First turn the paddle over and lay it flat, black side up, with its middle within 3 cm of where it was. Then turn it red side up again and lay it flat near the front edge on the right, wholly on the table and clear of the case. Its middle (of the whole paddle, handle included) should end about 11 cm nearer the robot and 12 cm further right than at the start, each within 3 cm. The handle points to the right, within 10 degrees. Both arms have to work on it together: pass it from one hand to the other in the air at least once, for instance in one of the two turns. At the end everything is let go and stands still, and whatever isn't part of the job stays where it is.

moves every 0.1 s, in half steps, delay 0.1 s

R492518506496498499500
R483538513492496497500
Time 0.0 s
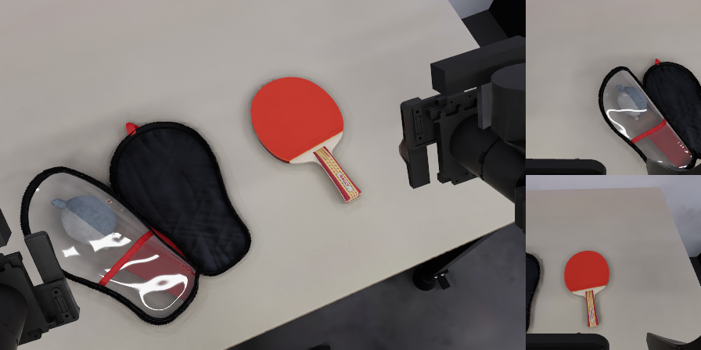C567 R552651325475564573594498534073 L435660280476571567595501532074

R468570525486492493494
R453604532478488490494
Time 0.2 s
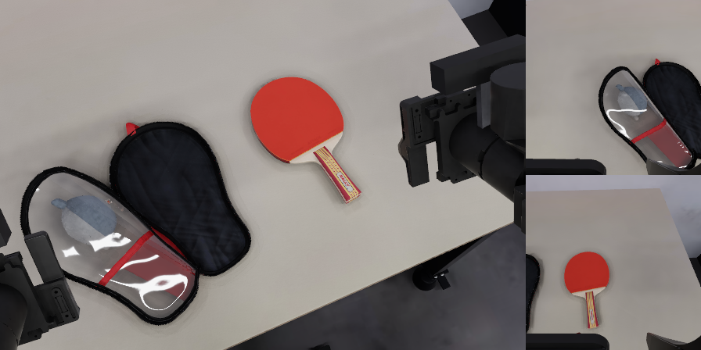C567 R550652327474564573594498535070 L435660280476571567595501532074

R445632536470484487493
R443642535469484487500
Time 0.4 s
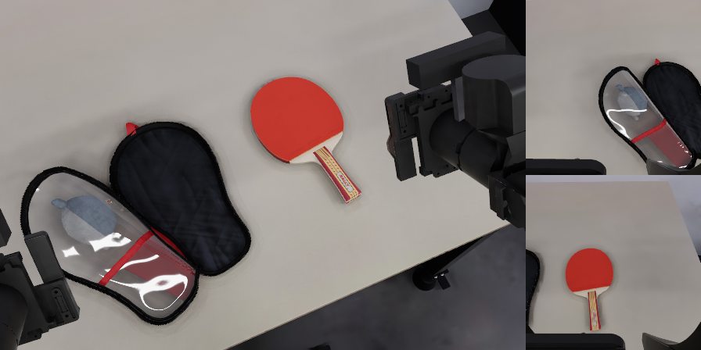C567 R545664331474571565592498539064 L435660280476571567595501532074

R445642536471482486494
R441638534473482486500
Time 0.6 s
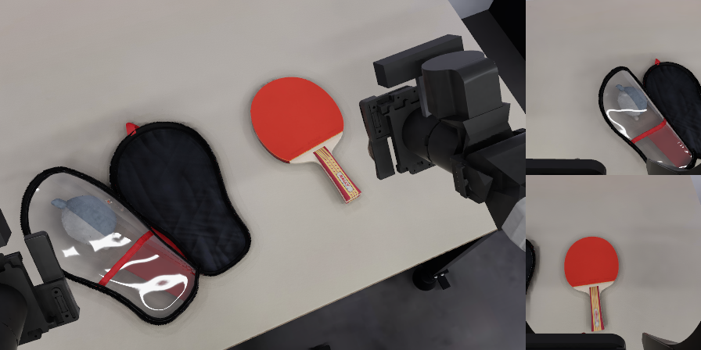C567 R542672333475576560591498541062 L435660280476571567595501532074

R441626534474480489500
R440610538478482490500
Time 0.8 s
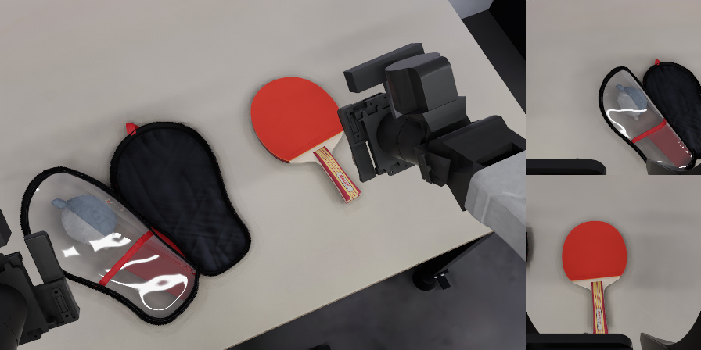C567 R538684335476582552589498545059 L435660280476571567595501532074

R447586536485484495500
R456570529489486496500
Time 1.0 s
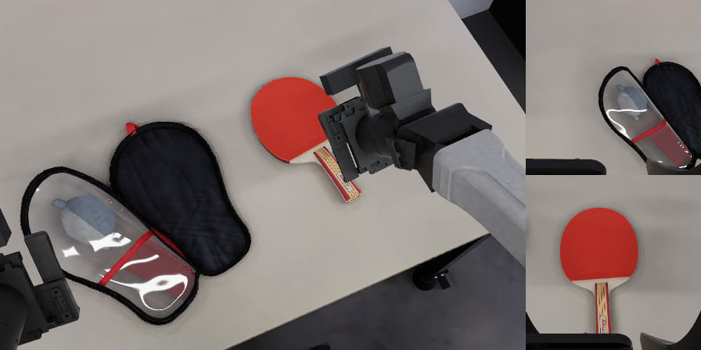C567 R533693339476585546587498549059 L435660280476571567595501532074

R472544513492488497500
R483526507494492498500
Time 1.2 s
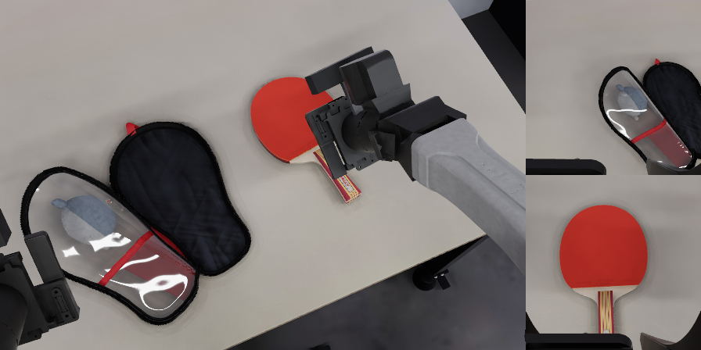C567 R532695340476586544587499550059 L435660280476571567595501532074

R489516500496494499500
R492514499496494499500
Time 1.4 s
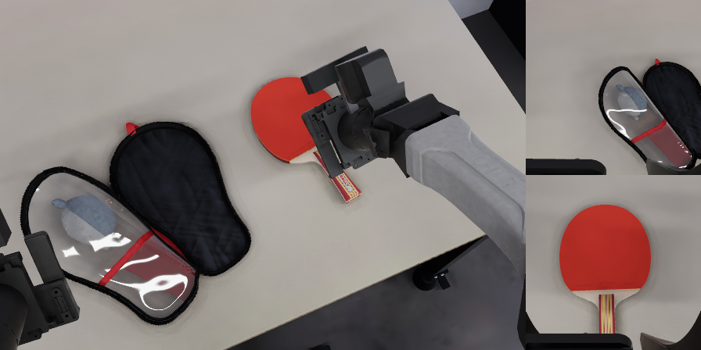C567 R531695341475586545586499550059 L435660280476571567595501532074

R493518495496494499500
R494520494494494498500
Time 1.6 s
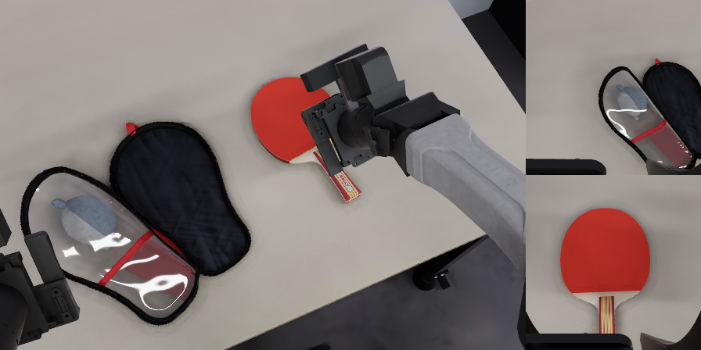C567 R531695341475586545586499551059 L435660280476571567595501532074

R494518494494496498500
R496514494
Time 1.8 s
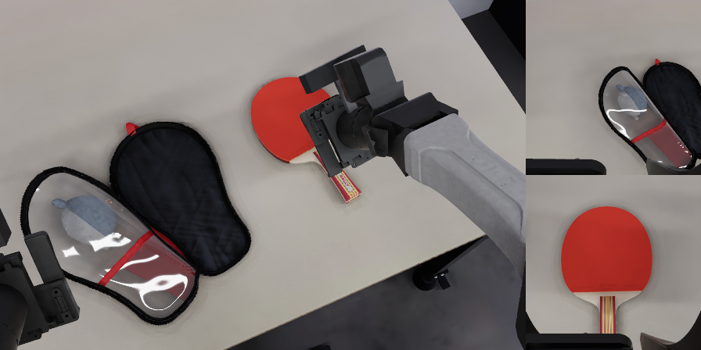C567 R531696340475587543585499552059 L435660280476571567595501532074

R499506497
hold
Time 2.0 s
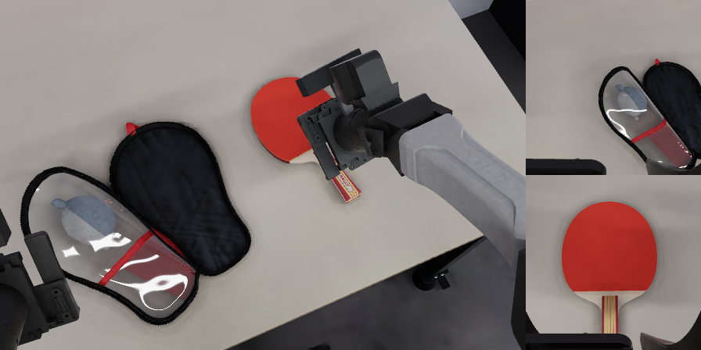C567 R530697340475587542585499553059 L435660280476571567595501532074

hold
hold
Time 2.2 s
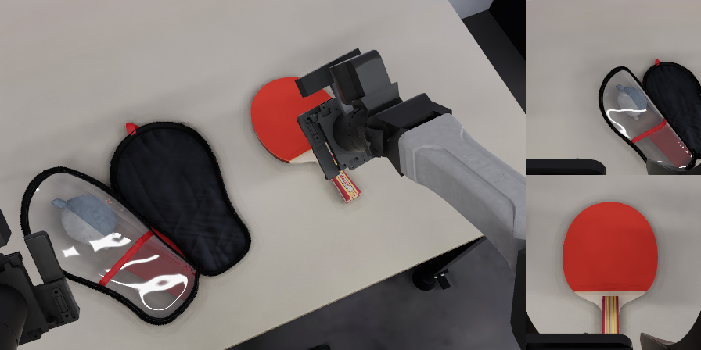C567 R530697340474587542585499553059 L435660280476571567595501532074

hold
hold
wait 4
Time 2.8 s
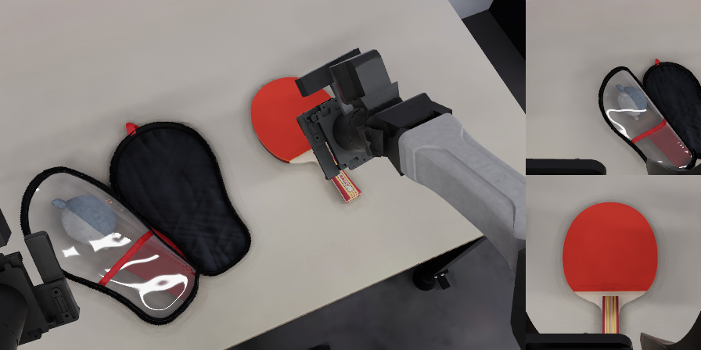C567 R530697340475587542585499553059 L435660280476571567595501532074

hold
R499512502
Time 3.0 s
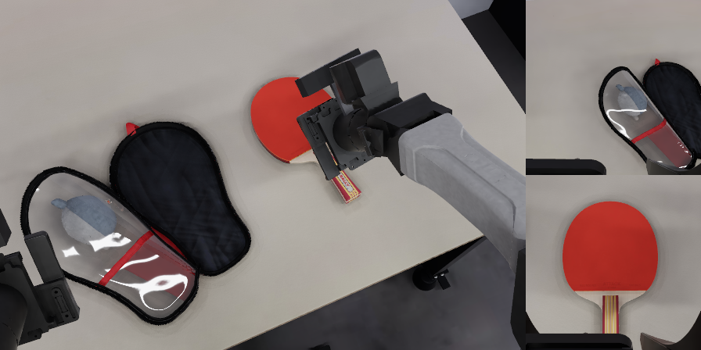C567 R530697340475587542585499553059 L435660280476571567595501532074

R495524502
R492542504
R490558505499498502500
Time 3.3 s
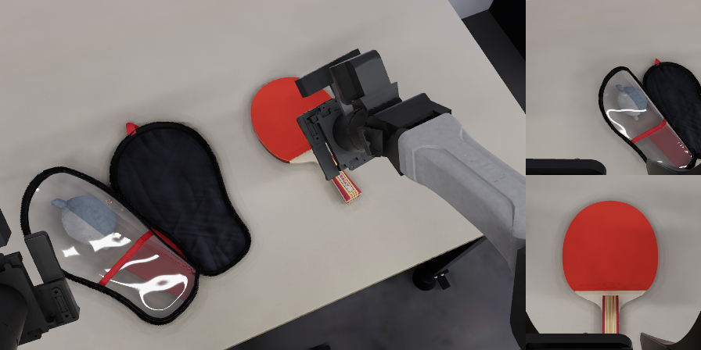C567 R530698341475587542585499553059 L435660280476571567595501532074

R490564503
R491560501
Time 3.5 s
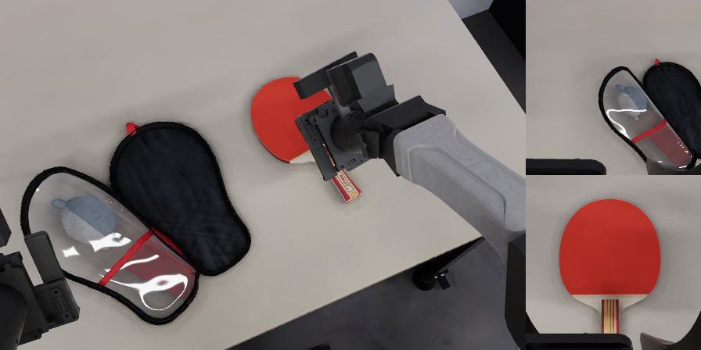C567 R530703341475587541585500553059 L435660280476571567595501532074

R491546501
R490532503
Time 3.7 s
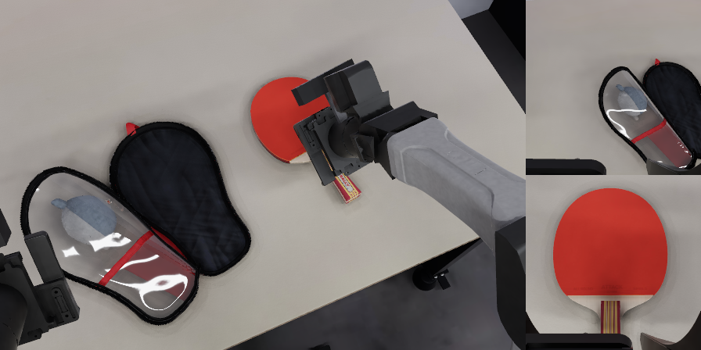C567 R529706341475588540585500553059 L435660280476571567595501532074

R491522501
R492516499
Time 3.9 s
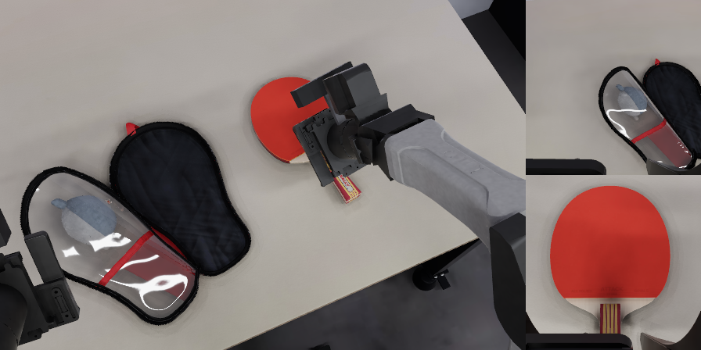C567 R529707342474587542585500553059 L435660280476571567595501532074

R495516496
R496516494
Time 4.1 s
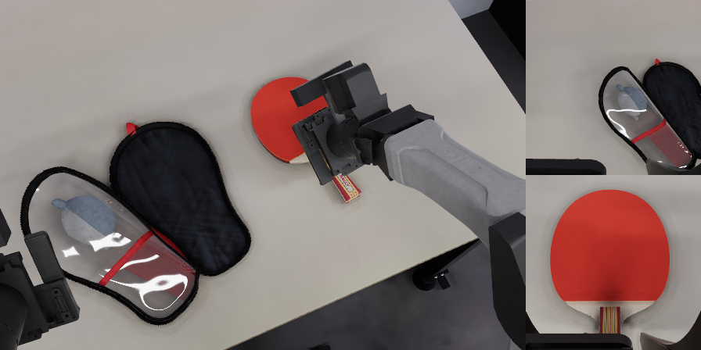C567 R529707342474587542585500553059 L435660280476571567595501532074

R496518492
R496518492
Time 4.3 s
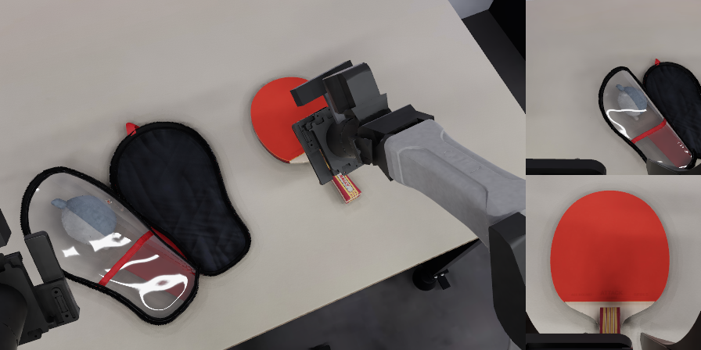C567 R529707342474587542585500553059 L435660280476571567595501532074

R497516490
R498510493
